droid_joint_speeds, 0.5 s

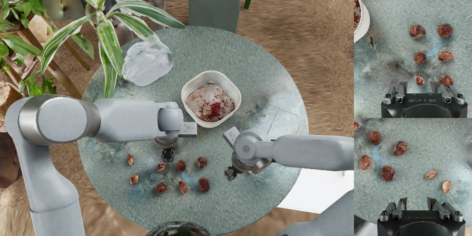R joints -125 -38 69 130 150 -40 49, 288 -206 132, 0 0 -100, 44 -90 0, 39. L joints -56 -85 112 -102 -92 39 24, 380 10 136, 0 0 -100, -100 6 0, 47. Camera 31 -3 1242, 40 -2 -92, -8 -100 -1

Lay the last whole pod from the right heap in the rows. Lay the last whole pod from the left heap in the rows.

done
